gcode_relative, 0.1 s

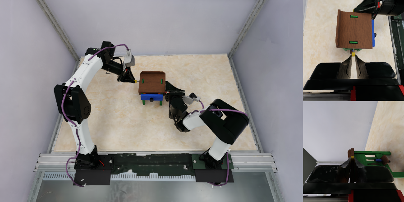R 376 -91 176, 100 -8 0, 0 0 -100, 10. L 395 97 190, -5 -85 -53, -100 1 7, 10. Camera -108 -19 862, 48 3 -88, 0 -100 -3

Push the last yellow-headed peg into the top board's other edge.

T1 G91 G1 X-0.5 Y-0.5 Z0.0 A0.0 B0.0 C0.0 S0.0
T2 G91 G1 X1.1 Y0.4 Z0.1 A-0.3 B-0.2 C-1.6 S0.0
